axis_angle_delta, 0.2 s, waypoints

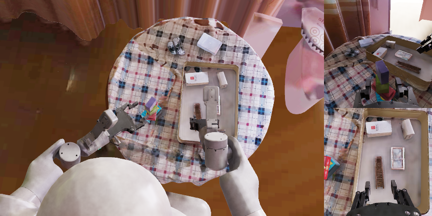R 413 -115 122, 55 15 -82, 26 -97 0, 41. L 390 88 132, 75 -62 -24, -64 -77 0, 48. Camera 73 -50 1295, 28 6 -96, 20 -98 0

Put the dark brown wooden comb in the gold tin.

done
